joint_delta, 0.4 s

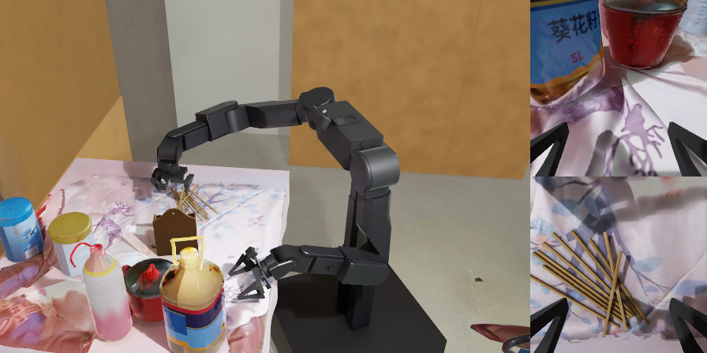R joints -69 38 69 -63 -72 38 89, 648 -272 95, 0 0 -100, 87 -50 0, 99. L joints -1 -5 1 113 6 0 -44, 558 224 63, 93 -2 -38, -2 -100 1, 99. Torso joints 102. Base. Camera 866 1370 1270, -27 -78 -56, -94 33 0

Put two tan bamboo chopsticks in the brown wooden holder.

B504501500
